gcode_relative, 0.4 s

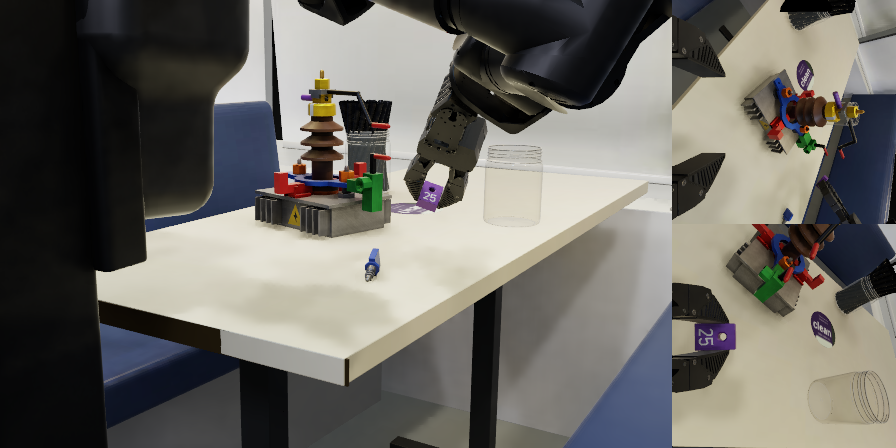R 376 -194 98, 59 49 -64, 37 -87 -32, 30. L 312 301 202, 47 -63 -61, -81 -59 0, 84. Camera -680 -699 297, 83 53 -21, 54 -84 0

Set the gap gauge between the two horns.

T1 G91 G1 X28.1 Y24.6 Z32.3 A10.7 B-20.1 C11.4 S18.0
T2 G91 G1 X0.0 Y0.0 Z0.0 A0.0 B0.0 C0.0 S84.9
